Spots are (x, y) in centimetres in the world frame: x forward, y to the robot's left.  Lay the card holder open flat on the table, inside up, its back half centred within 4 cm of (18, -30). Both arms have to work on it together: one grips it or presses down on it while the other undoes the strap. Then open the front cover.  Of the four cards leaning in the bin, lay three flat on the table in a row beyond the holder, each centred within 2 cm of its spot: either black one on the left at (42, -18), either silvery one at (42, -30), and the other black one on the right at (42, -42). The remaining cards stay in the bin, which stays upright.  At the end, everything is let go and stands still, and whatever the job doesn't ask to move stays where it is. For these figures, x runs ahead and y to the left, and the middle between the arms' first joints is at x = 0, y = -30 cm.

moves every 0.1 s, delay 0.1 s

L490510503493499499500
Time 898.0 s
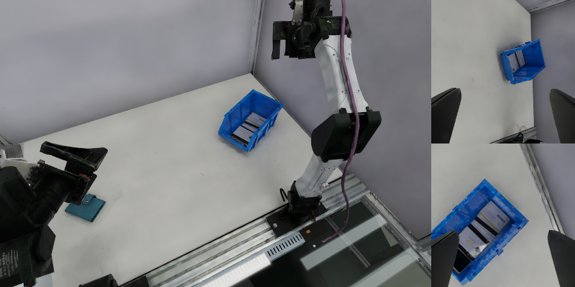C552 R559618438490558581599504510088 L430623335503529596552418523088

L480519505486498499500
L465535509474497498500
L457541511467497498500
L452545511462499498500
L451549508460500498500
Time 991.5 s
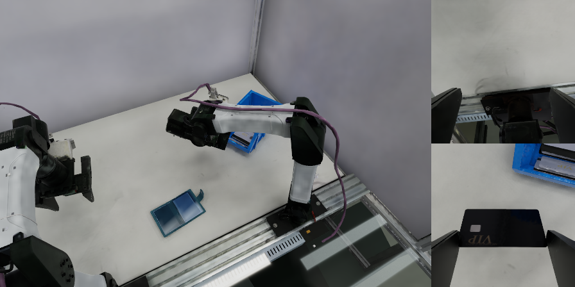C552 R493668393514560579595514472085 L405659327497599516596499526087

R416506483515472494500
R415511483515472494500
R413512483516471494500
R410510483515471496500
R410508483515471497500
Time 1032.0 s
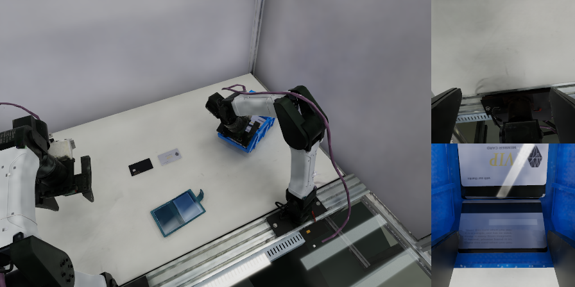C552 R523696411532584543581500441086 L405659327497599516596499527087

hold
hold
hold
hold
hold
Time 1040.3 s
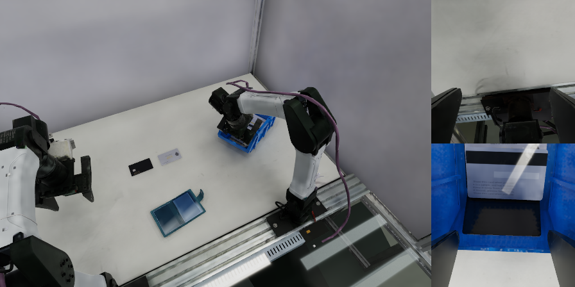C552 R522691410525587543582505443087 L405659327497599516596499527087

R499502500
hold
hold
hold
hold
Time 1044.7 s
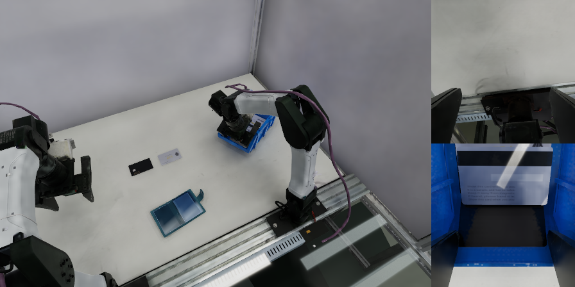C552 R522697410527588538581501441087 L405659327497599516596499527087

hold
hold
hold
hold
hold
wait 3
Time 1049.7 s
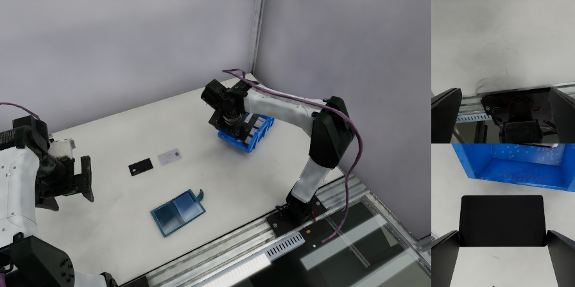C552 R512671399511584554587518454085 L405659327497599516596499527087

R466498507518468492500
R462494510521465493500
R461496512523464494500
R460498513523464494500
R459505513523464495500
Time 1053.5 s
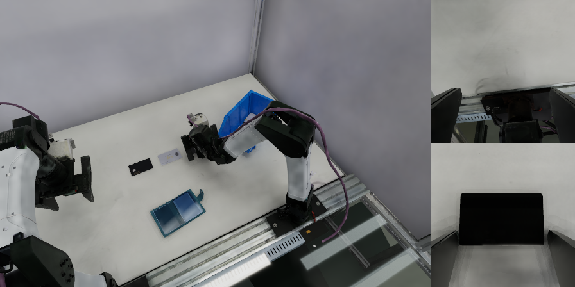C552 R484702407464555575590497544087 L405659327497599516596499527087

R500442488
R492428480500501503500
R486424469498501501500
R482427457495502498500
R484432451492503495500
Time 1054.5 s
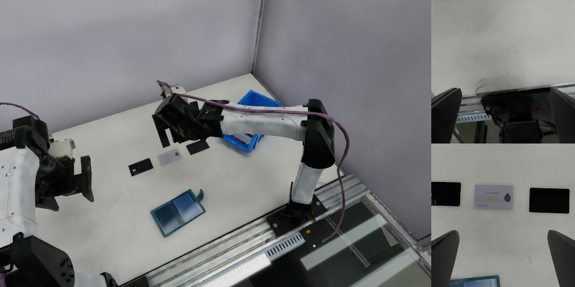C552 R468654385460561569588504548087 L405659327497599516596499527087

R509483475495505490500
R510485481497505492500
R510487485498505493500
R509491491500504495500
R509495495501504496500
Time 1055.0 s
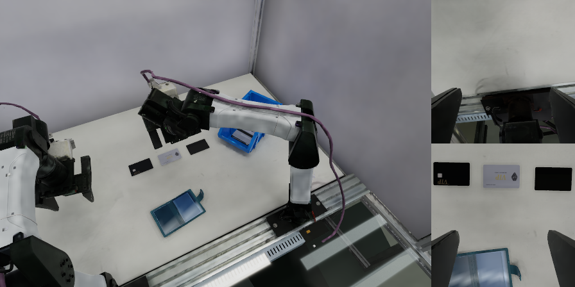C552 R467647377466568565589501546087 L405659327497599516596499527087

R509498497501503497500
R507497498502503498500
R505495498502502499500
R503495499502502500500
R502495499
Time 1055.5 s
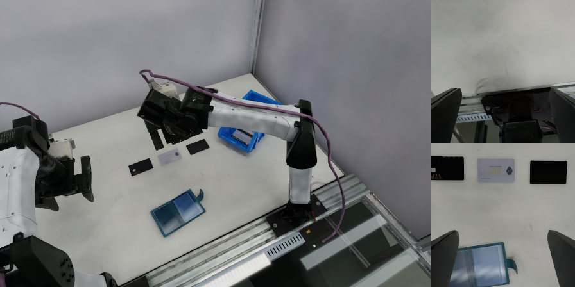C552 R469648376469570565589498545087 L405659327497599516596499527087

R502496500
R501497500
R501498500
hold
hold
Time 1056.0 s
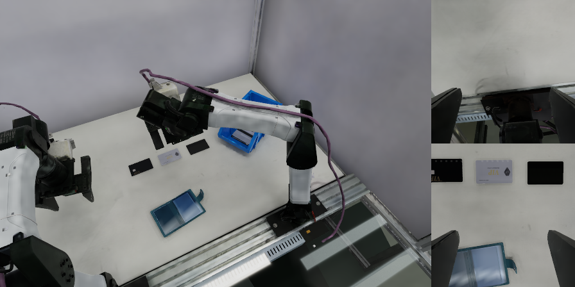C552 R469646376470569566590498543087 L405659327497599516596499527087

hold
hold
hold
hold
hold
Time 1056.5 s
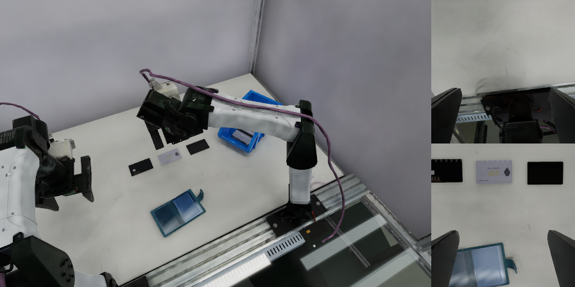C552 R469646376470569566590498543087 L405659327497599516596499527087

hold
hold
hold
hold
hold
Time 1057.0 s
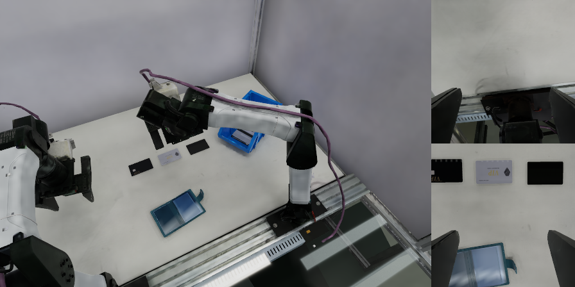C552 R469646376470569566590498543087 L405659327497599516596499527087

hold
hold
hold
hold
hold
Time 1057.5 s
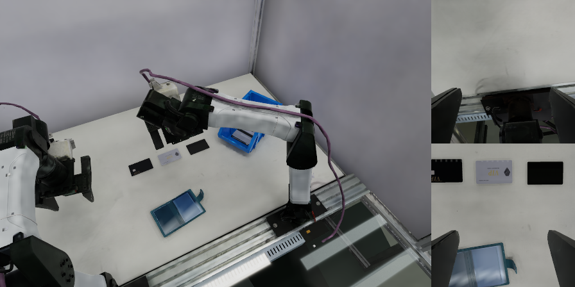C552 R469646376470569566590498543087 L405659327497599516596499527087

done
